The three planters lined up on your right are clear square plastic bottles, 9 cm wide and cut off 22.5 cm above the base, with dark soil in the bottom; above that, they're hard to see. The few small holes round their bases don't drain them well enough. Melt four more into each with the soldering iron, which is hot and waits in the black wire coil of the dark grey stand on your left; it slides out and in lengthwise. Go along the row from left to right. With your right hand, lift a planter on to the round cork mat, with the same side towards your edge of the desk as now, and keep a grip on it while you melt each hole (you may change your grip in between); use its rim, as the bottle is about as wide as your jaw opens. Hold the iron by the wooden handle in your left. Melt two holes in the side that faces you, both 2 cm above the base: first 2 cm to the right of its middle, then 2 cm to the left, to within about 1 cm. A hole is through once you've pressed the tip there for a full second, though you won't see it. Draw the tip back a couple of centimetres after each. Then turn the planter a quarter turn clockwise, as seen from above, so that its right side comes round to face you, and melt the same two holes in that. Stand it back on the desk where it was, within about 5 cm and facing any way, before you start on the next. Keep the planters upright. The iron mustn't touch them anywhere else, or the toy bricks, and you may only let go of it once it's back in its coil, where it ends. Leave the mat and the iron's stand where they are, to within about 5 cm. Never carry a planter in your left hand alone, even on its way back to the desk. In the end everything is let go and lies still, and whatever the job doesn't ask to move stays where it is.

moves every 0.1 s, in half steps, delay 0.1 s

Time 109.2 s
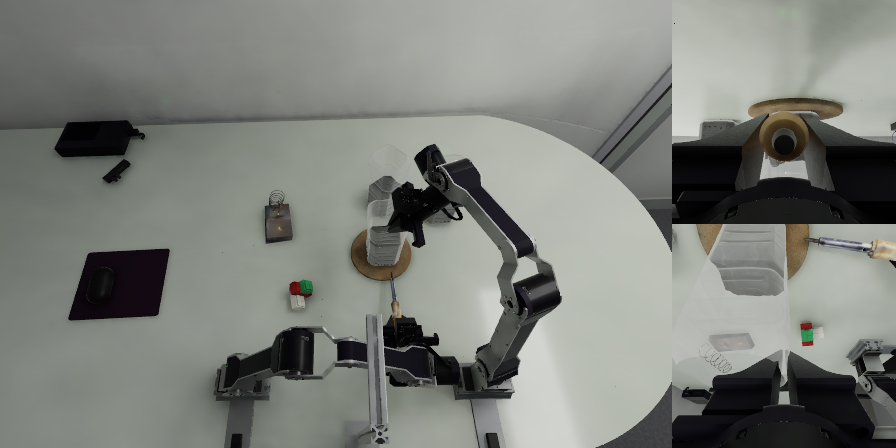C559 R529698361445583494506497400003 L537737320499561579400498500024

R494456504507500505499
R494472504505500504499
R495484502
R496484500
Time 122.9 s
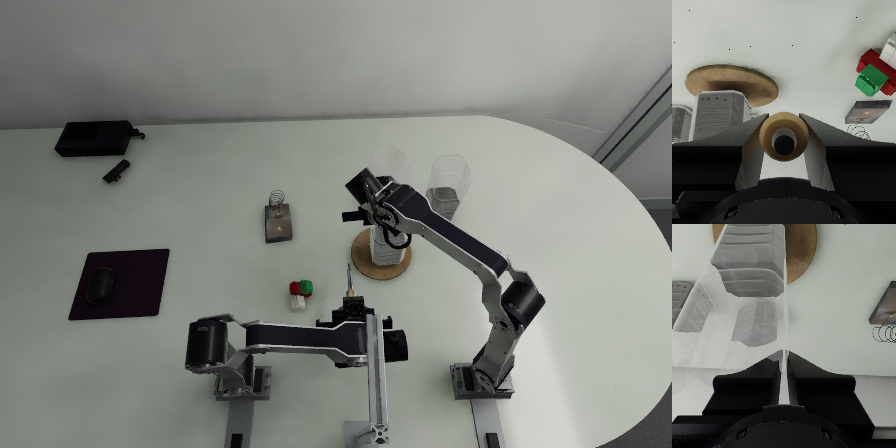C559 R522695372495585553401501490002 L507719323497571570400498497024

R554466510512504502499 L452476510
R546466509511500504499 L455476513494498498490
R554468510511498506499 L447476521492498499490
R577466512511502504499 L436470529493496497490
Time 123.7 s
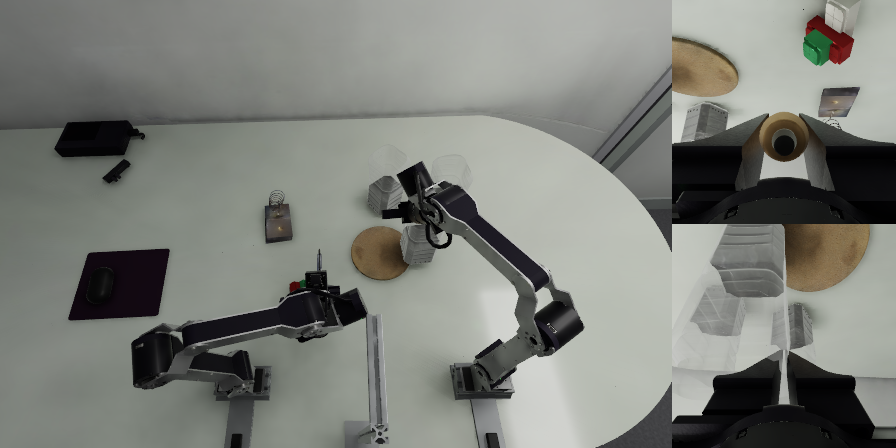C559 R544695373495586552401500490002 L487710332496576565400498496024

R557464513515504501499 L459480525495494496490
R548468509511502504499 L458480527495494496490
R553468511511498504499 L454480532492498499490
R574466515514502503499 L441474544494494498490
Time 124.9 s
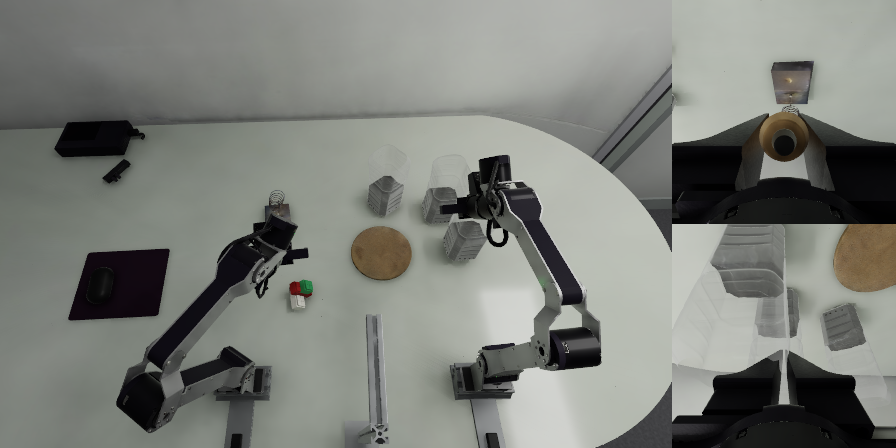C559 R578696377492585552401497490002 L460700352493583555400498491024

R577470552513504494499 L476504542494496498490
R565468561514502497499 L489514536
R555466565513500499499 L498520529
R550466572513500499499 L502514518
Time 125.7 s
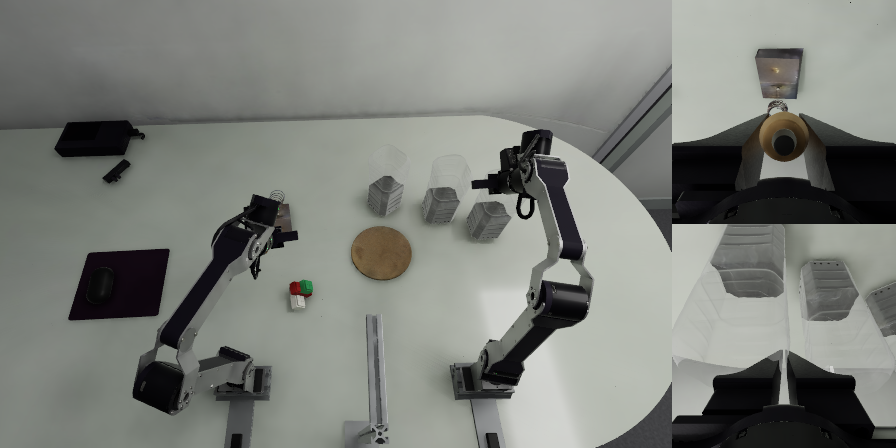C559 R599698398494585552400497492002 L455701360492584554401498488024

R533462566514498497499 L509504499
R525460548513498494499 L509502499
R517468534513500494499 L506502500
R511476528515500495499 L504500500
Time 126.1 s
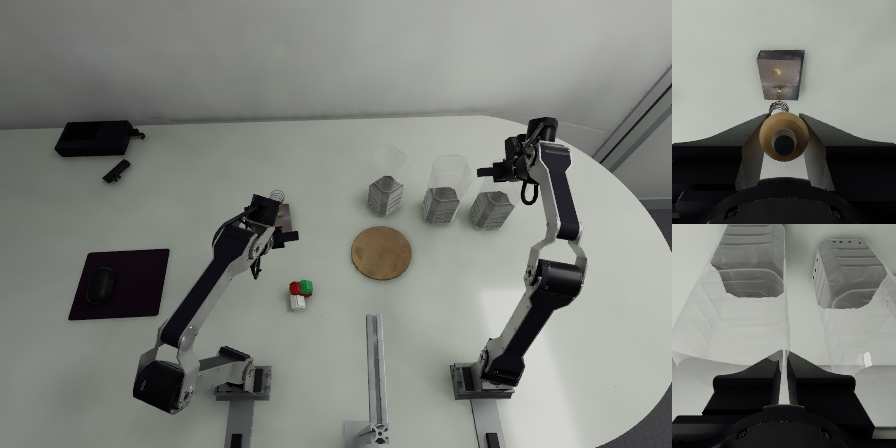C559 R603700406493585552400497492002 L456702360493584553401499489024

R512482524514500497499
R510480519512500496499
R510484512510500495499
R507488511510500495499
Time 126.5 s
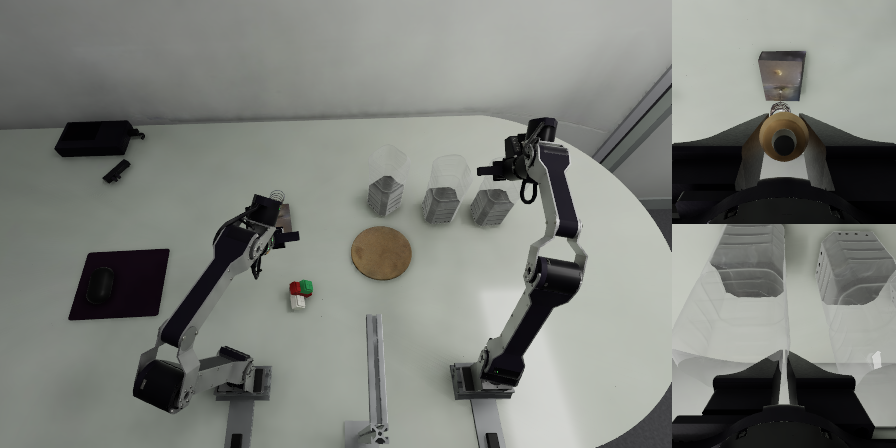C559 R604701408493584554400497492002 L456702360493585553401499489024

R507492509508500495499
R505494508506500496499
R505496508506500496499
R505496508508500496499
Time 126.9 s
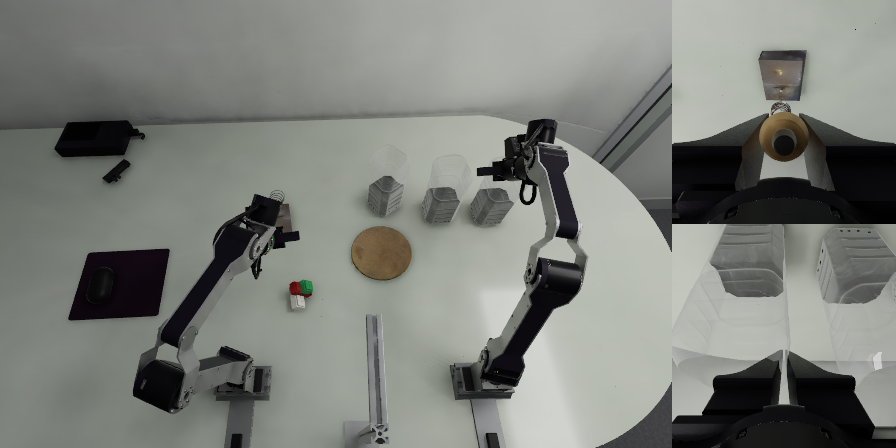C559 R604701408493583555400497492002 L456702360493584553401499489024

R505500508506500496499
R505500510506500496499
R507498511505500498499
R507498511
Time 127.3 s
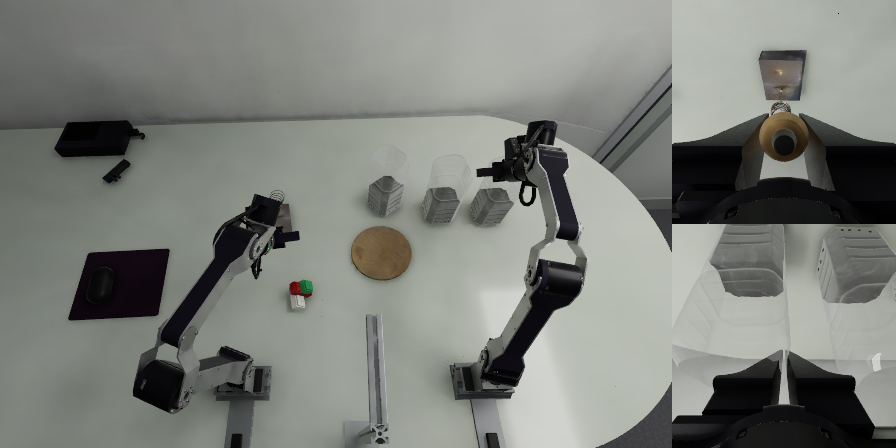C559 R604701408493583556400498492002 L456702360493584553401499489024

R507500511
R507500511
R507498511
R507498511
R507500511
R507500511503500497540
R507498511504500495540
R505498504501500496532
R504492501503500499512
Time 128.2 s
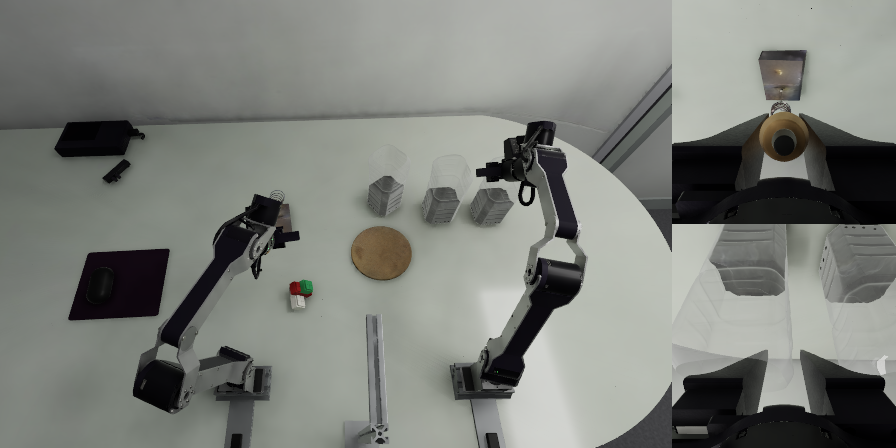C559 R604702409494582557400499492042 L456702360493584553401499489024

R502494501
R502496501
hold
hold
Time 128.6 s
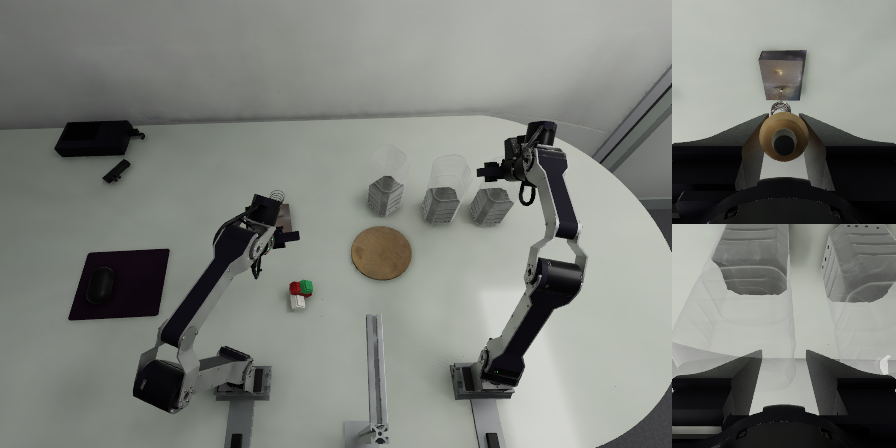C559 R605702409494582557400499492044 L456702360493584553401499489024

R501478492 L498512516
R502458484 L496524533
R512436474503500499500 L493534542
R523426472506500500500 L488538543
R524438477 L489534536
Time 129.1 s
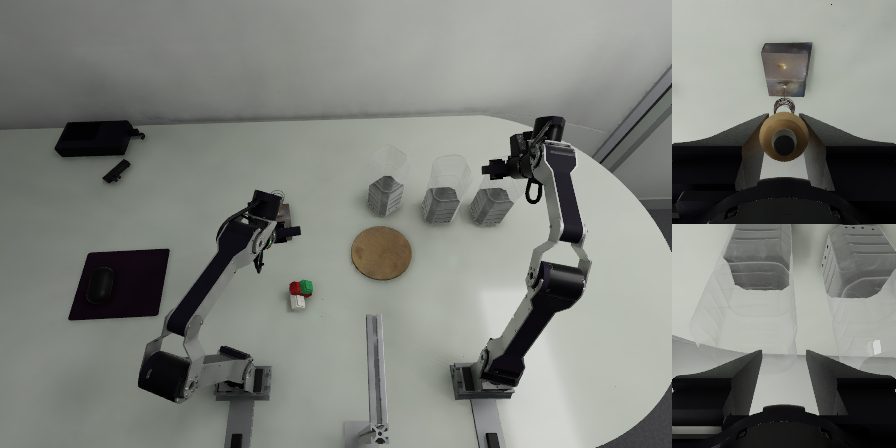C559 R606694406495582557400500492044 L457704366494584554401500490024

R541458481508500501509 L489532534
R556472482510500502509 L491532535
R572478478510504502505 L490534537
R572482480513502500507 L489534534496500500490
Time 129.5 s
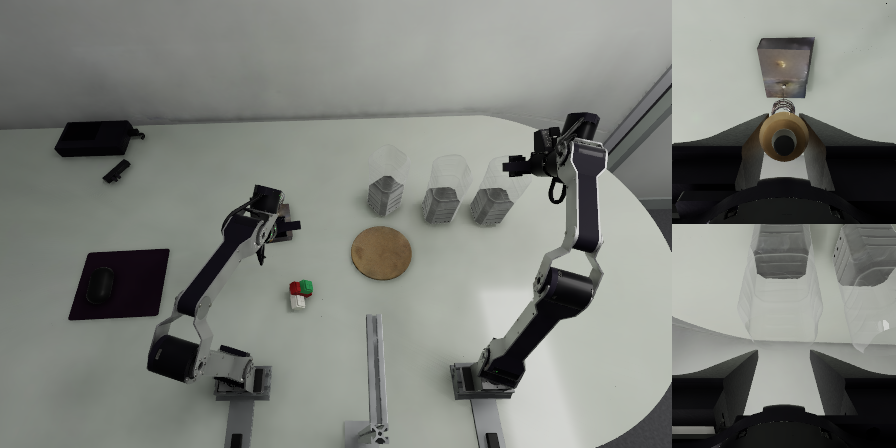C559 R616686402495578562400500492052 L456710372494584554401499490024

R568482483513500500507 L489530534
R566486482510500502500 L491526535
R542492490506500502500 L493518525
R534492494506502502500 L493520523
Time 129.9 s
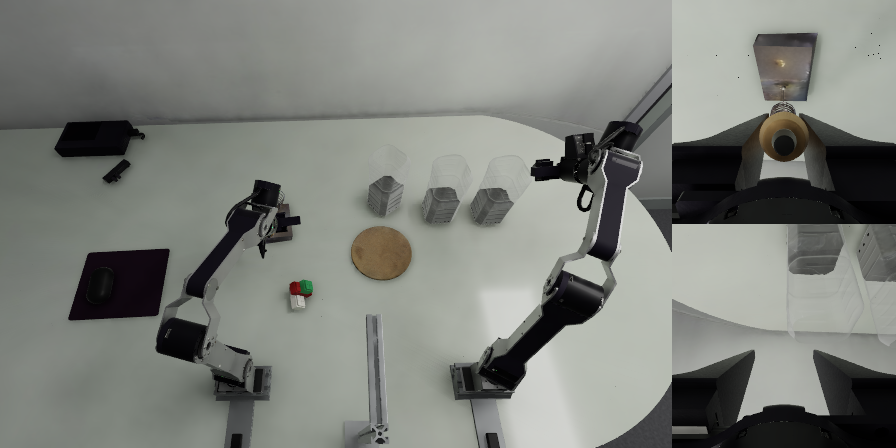C559 R630682398495573568400500493059 L455715378494585552401499490025

R532496495506500502500 L493520525
R532496495 L492520522
R520500497 L492520521
R504502501 L492518521
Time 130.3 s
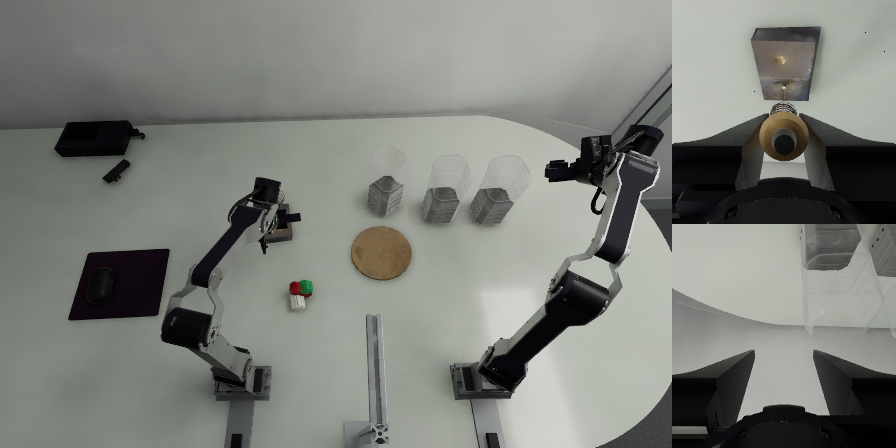C559 R635681397495571570400501492059 L455717382494585553401499490024

R497504501 L493518519
R497506501 L493514512
R497506501 L492514510
R497504501 L492514510
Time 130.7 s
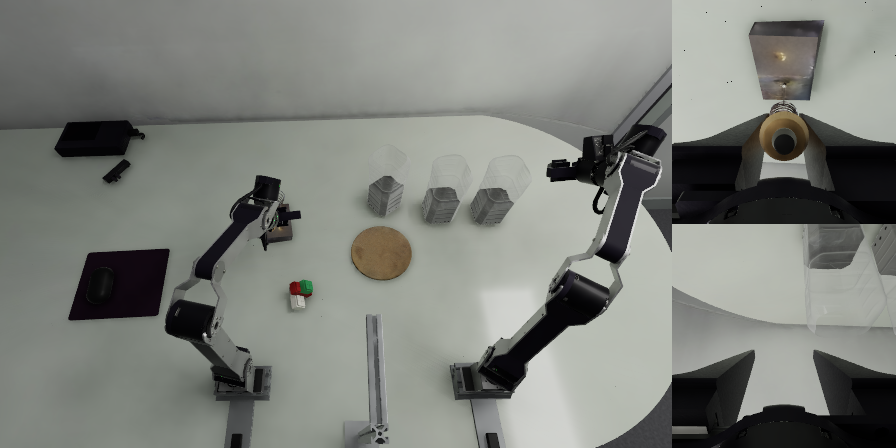C559 R635681397495571571400500492059 L454719385494585553401500490024

L494516511
L491516512
L492516510
L492514505
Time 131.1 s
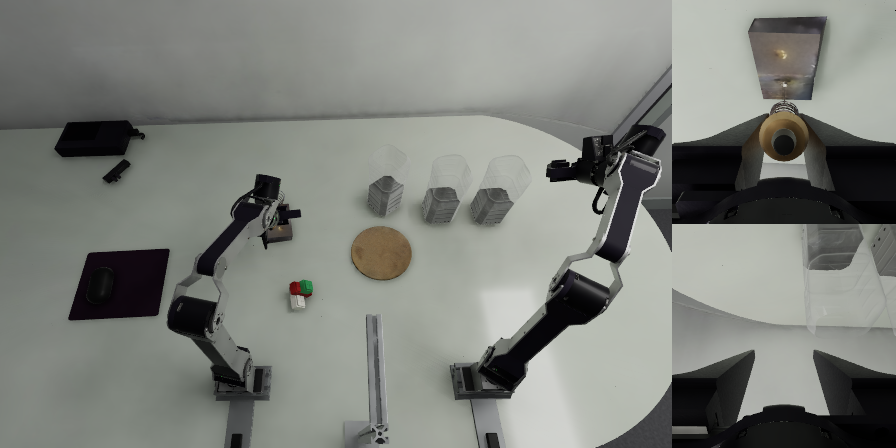C559 R635681397494571570400500492059 L454721387495585553400500490025

L493512502
L493510502
L493510502
L493510502
L493508502
L496508500
L496508500
L496498488
L498488476
L501480462
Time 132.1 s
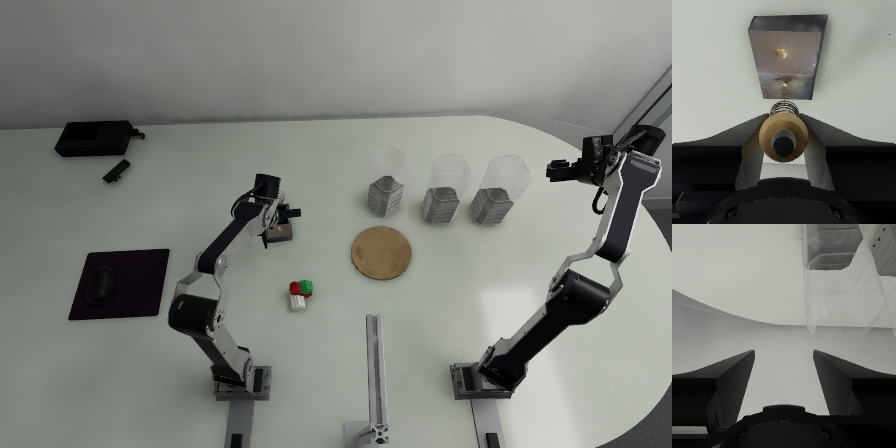C559 R635681397494571570400500492059 L454721387495585553400500490025

L503472452
L503468448
L504468448
L506468451
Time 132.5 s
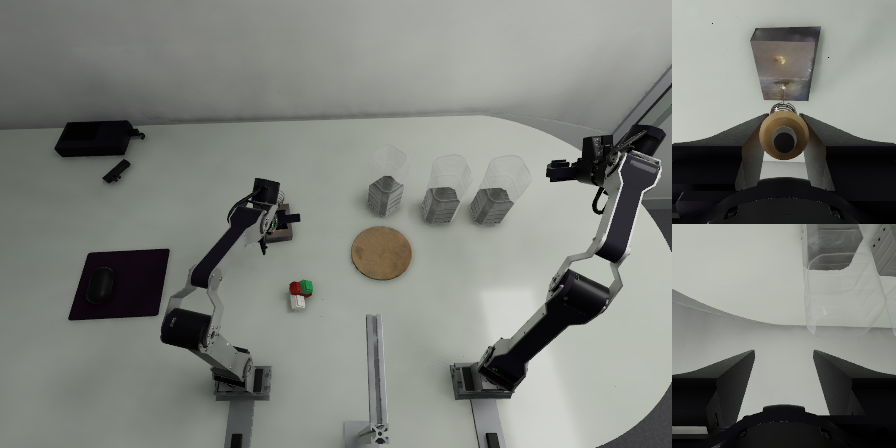C559 R635681397494571570400500492059 L455717380495585553400500490025

L506468451
L506468451
L505466453
L505466453
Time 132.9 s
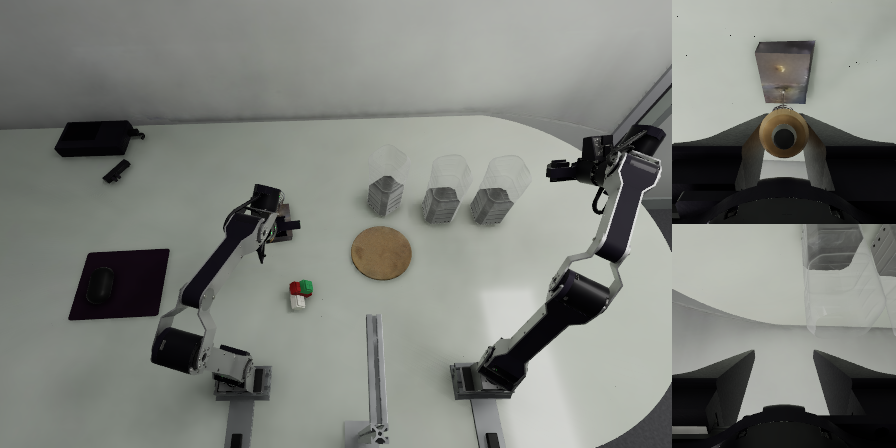C559 R635681397494571570400500492059 L455712372494585552400499490024

L508462456
L508462456
L508462456
L507460464
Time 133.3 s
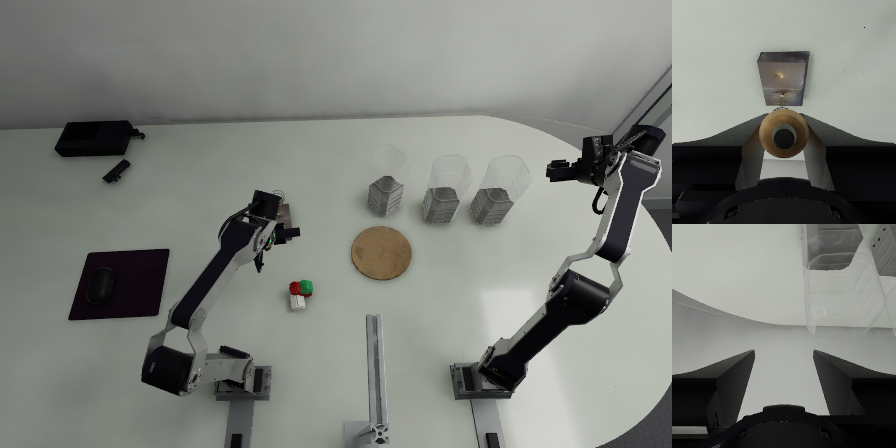C559 R635681397494571570400500492059 L456707364494586551401499490024

L507458475
L504470489
L503480497
L501490496
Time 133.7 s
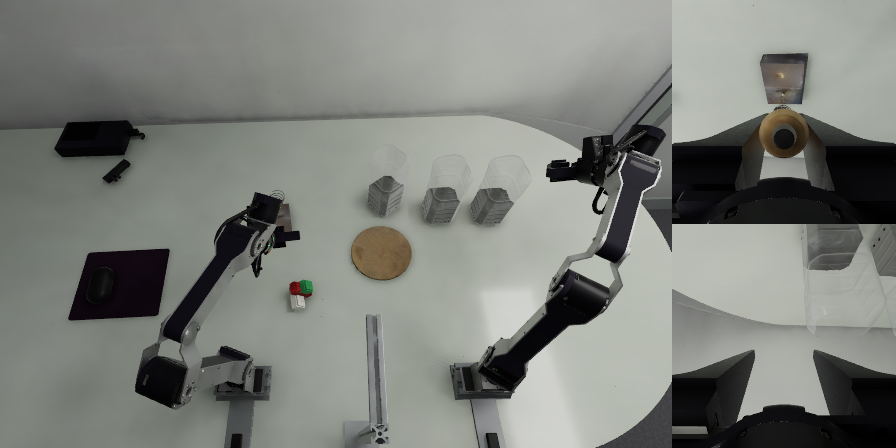C559 R635681397494571570400500492059 L457703361494586551400499490024

L501492496
L501492496
L501492498
L499496497
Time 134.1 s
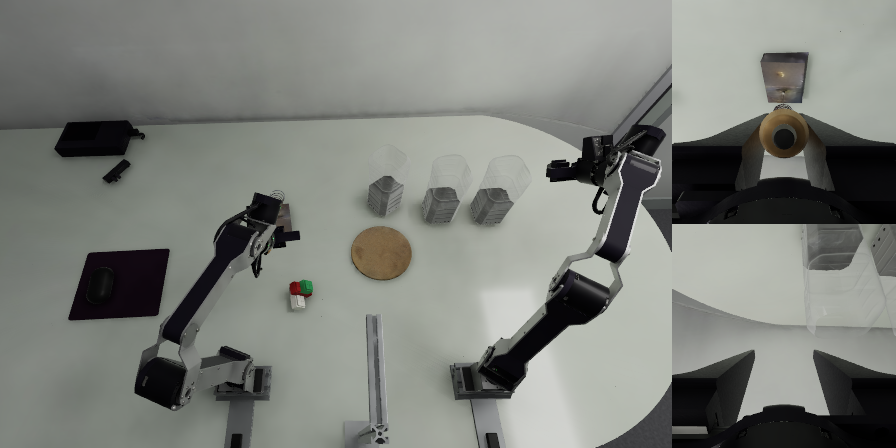C559 R635681397494571570400500492059 L457702360494585552400499490024

hold
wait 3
L500508504496500500490
L498514510491500501490
L497524531494500500490
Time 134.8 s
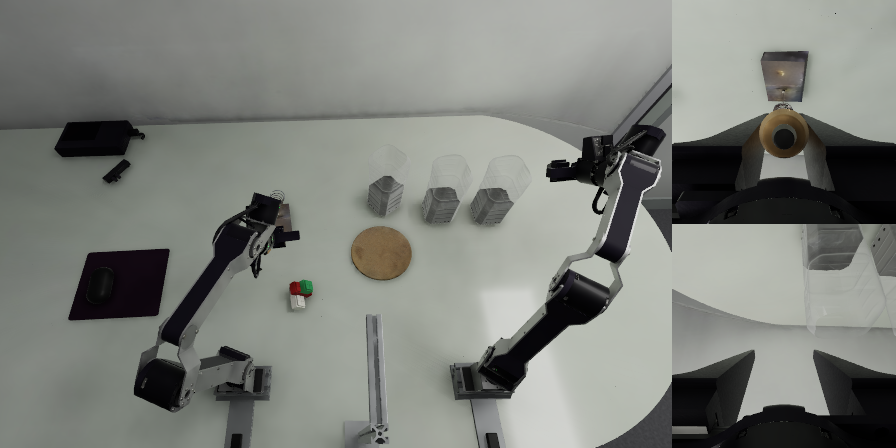C559 R635681397494571570400500492059 L457702360494585552401499490024

L493536547
L490542554
L489544553
L489544553
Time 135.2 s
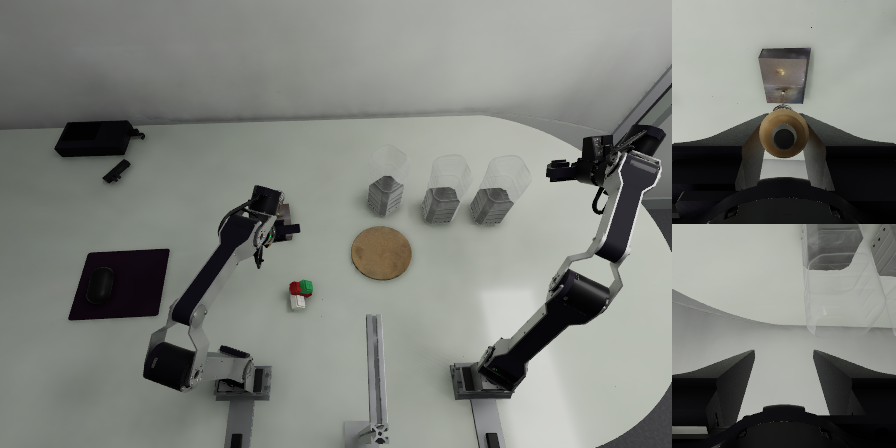C559 R635681397494571570400500492059 L456708369494586550401499490024

L490542554
L491540552
L493540548
L493528531
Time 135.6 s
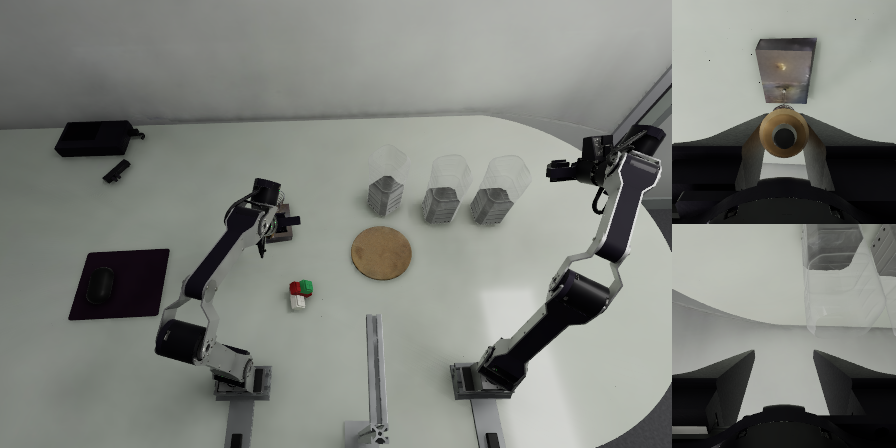C559 R635681397494571570400500492059 L455714378494586550401499490024

L495524526
L493524525
L494520521
L493520519
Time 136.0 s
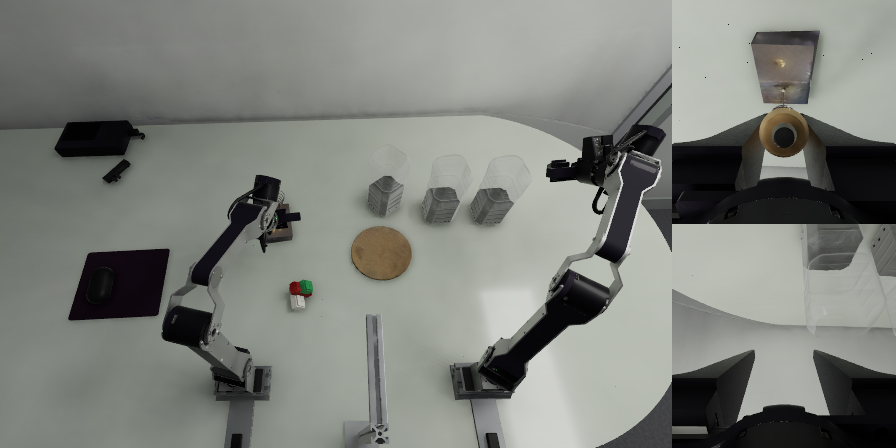C559 R635681397494571570400500492059 L455717381494586550401499490024

L494520517
L494520517
L495516513
L494516511
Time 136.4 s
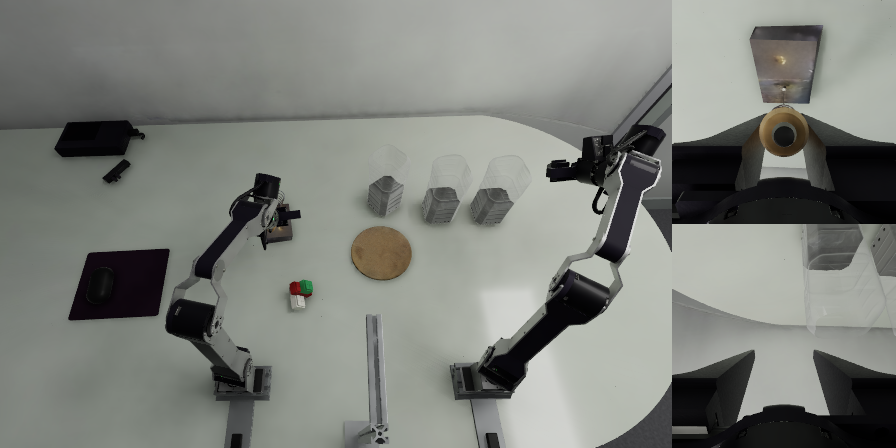C559 R635681397494571570400500492059 L454719384495586550401500490024

L493516512
L493518512
L493518514
L492516510
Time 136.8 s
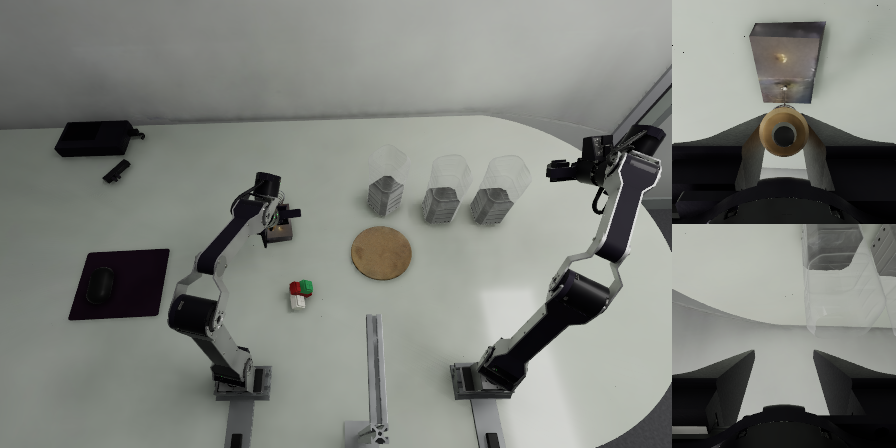C559 R635681397494571570400500492059 L454720386495586550400500490024

L493516508
L494512504
L494512504
L492512504
L492512504
L495510502
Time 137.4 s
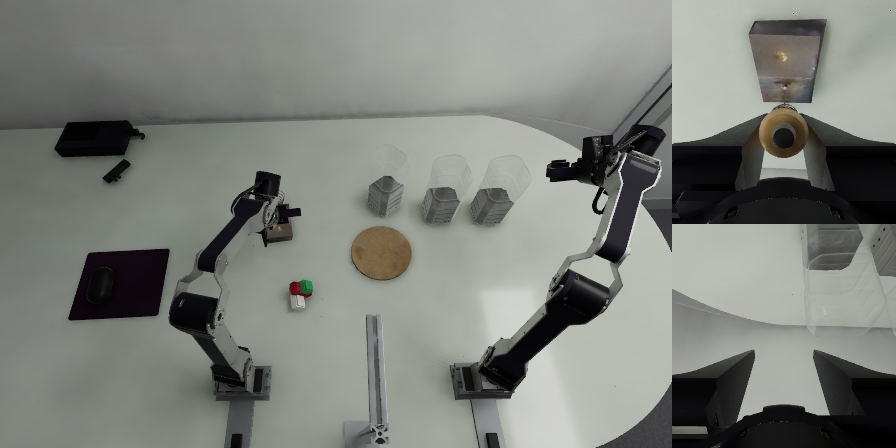C559 R635681397494571570400500492059 L454721387495586550400500490025

L495508502
L496506500
L496506500
L498498489
L499488474
L500478460
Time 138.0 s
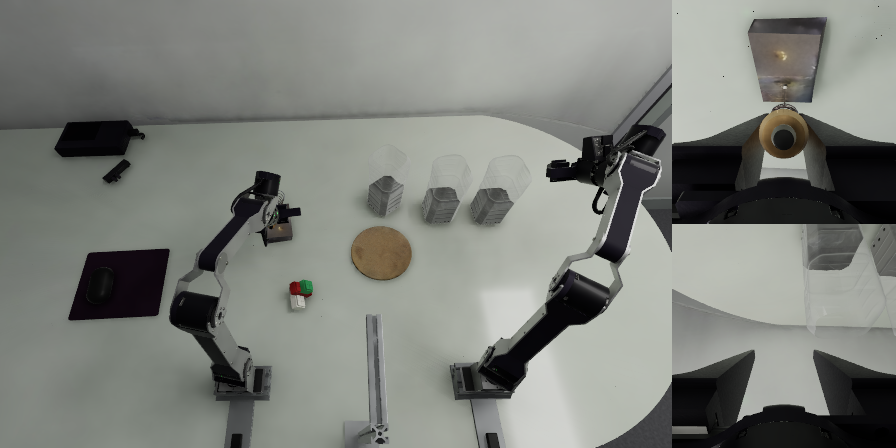C559 R635681397494571570400500492059 L454721387495586551400500490024

L504472450
L506468445
L508468445
L509466448
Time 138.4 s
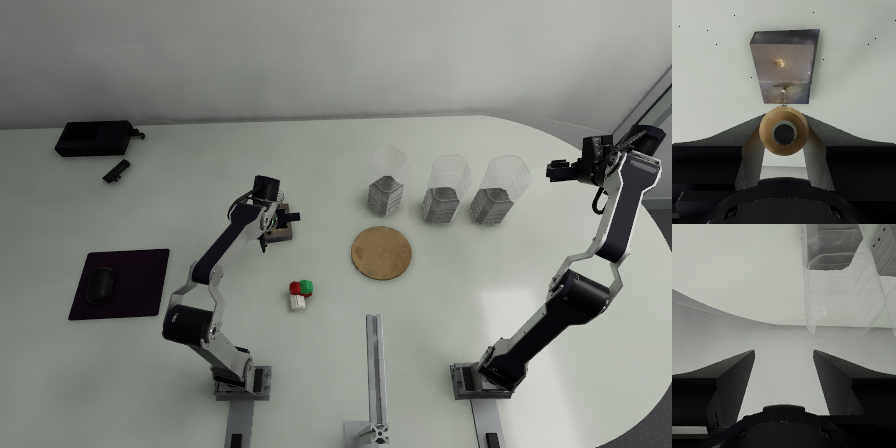C559 R635681397494571570400500492059 L454717381494586550400499490025

L509466448
L508464450
L508464450
L508464450
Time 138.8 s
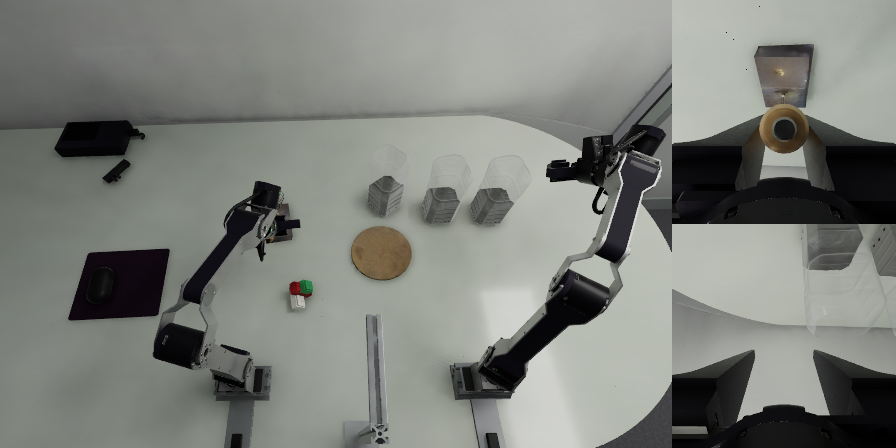C559 R635681397494571570400500492059 L455713372494587549401499490024

L511462453
L511460453
L513460454
L513456464
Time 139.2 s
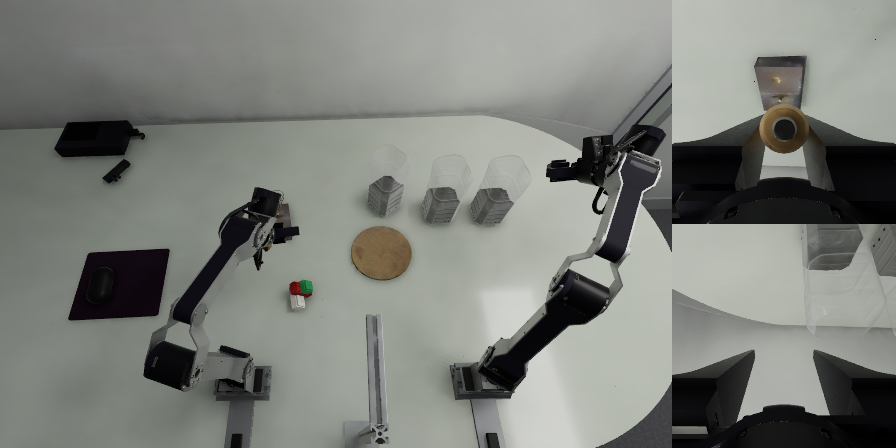C559 R635681397494571570400500492059 L456707364493587548401498489024

L512456473
L509466486
L508476495
L507486494
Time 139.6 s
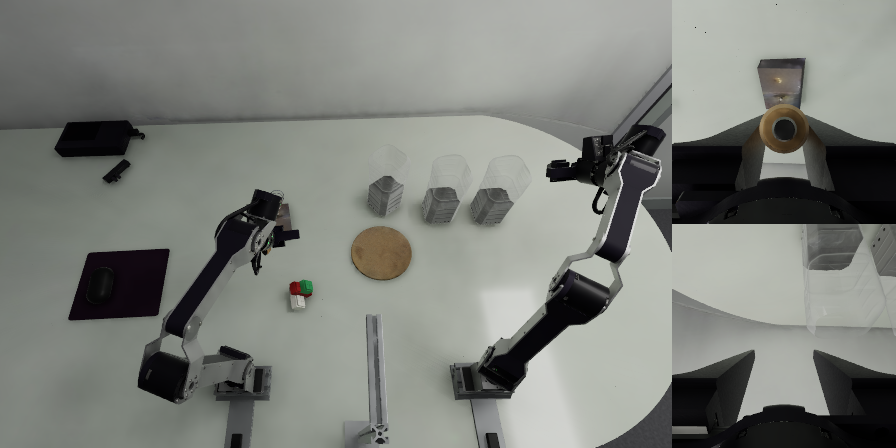C559 R635681397494571570400500492059 L456703361493587549401498490024

L505490493
L505490493
L504490495
L504492495
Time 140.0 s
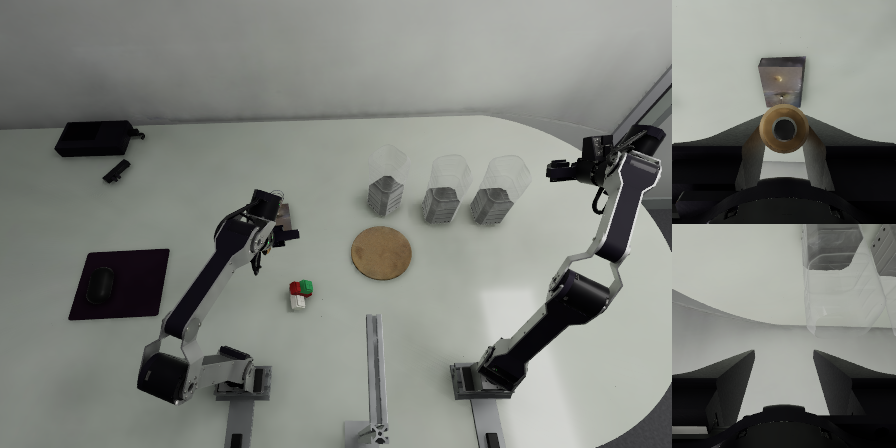C559 R635681397494571570400500492059 L456703360493587549401498490024

L503496497
L503496499
hold
hold
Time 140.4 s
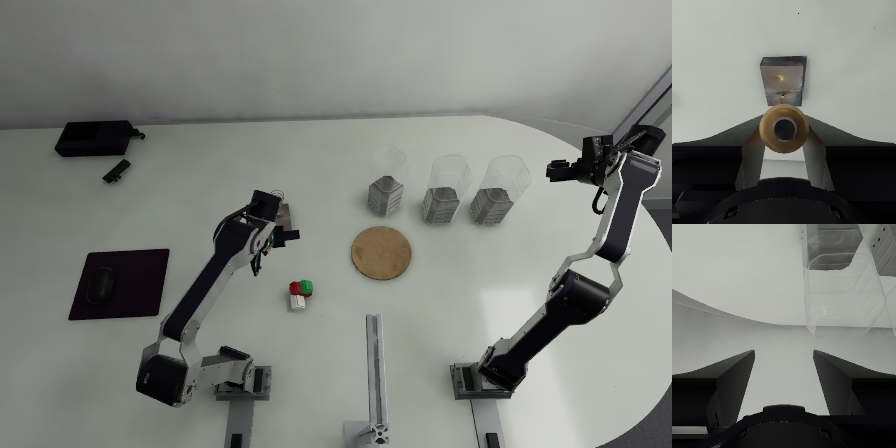C559 R635681397494571570400500492059 L457702360494587550401499490024

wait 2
L500506504494498500490
L500512511490498498490
L497526531492500499490
L490540543493500502490
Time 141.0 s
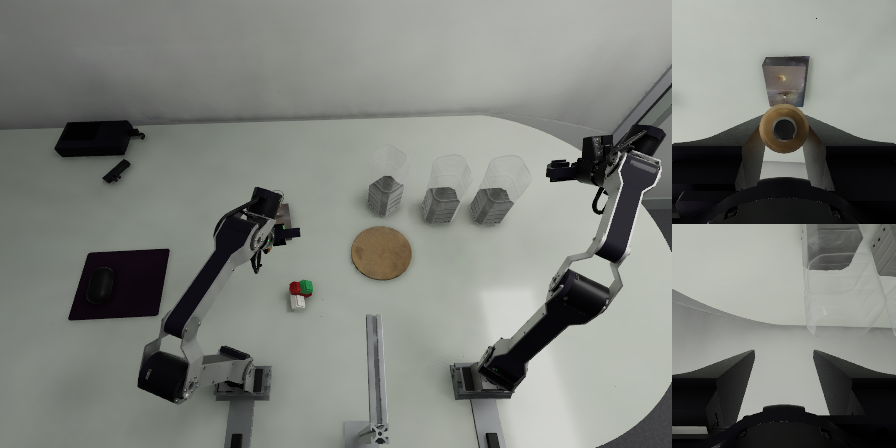C559 R635681397494571570400500492059 L457702361495588547401500490024

L489544553
L488544555
L488544555
L489546553
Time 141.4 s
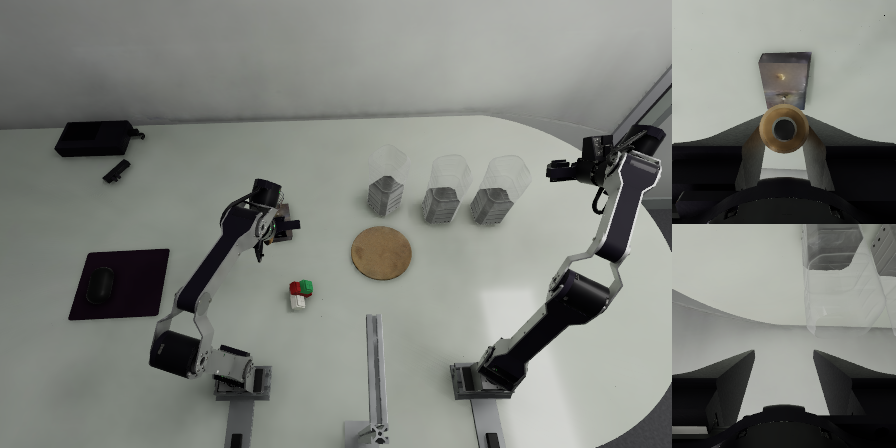C559 R635681397494571570400500492059 L456709370494589546401499490024

L489544552
L491542548
L491530531
L493526525
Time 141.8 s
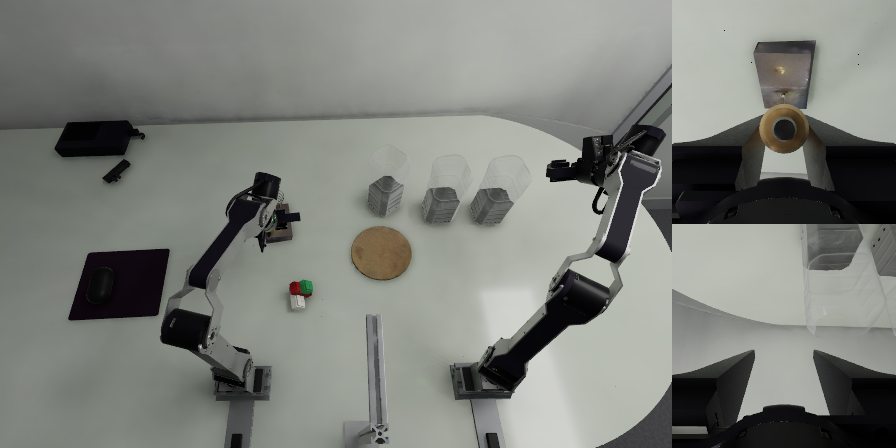C559 R635681397494571570400500492059 L455715378494589546401499489024

L492528522
L493522519
L494522517
L494522517
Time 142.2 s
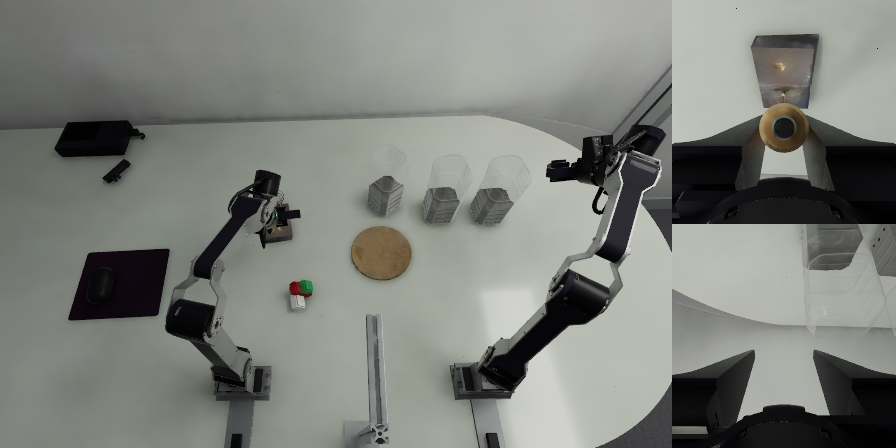C559 R635681397494571570400500492059 L454718382494589546401499489024

L494522517
L494518511
L494518511
L494518511
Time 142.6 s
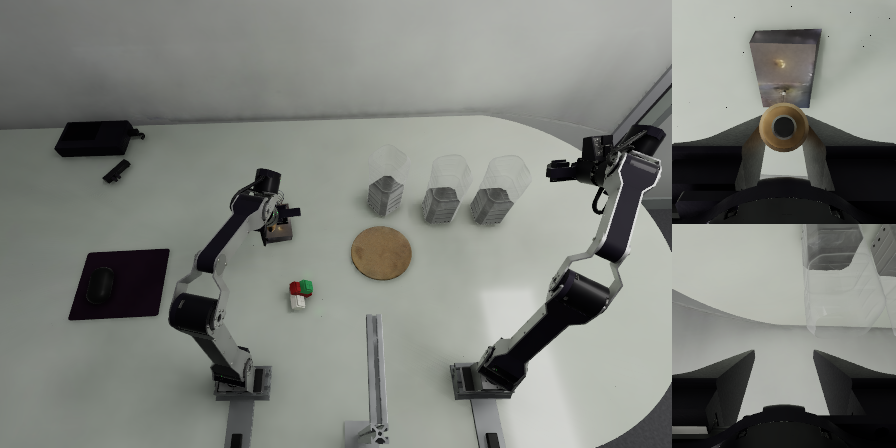C559 R635681397494571570400500492059 L454719385494589546401499489024

L493520512
L491520512
L493518508
L492514504
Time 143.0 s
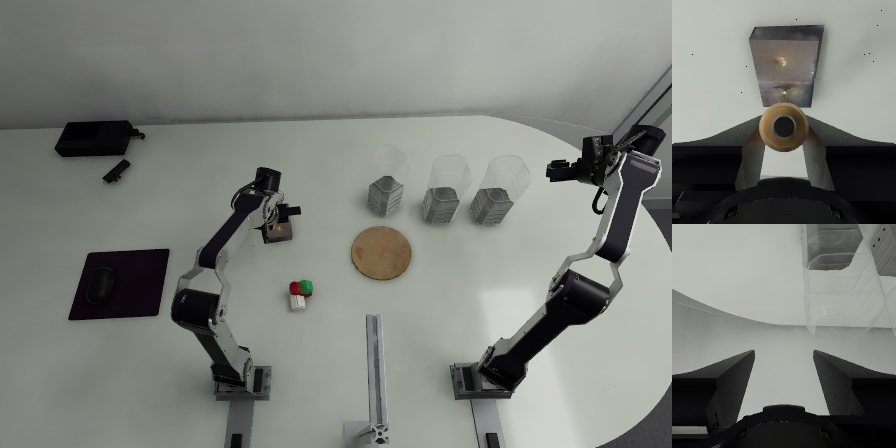C559 R635681397494571570400500492059 L454721386495589546401499489024

L492514504
L492514504
L493514502
L493514502
L495512502
L495512502
L495510502
L495510502500500500528
L495510502500500500528
L496510499497500501523
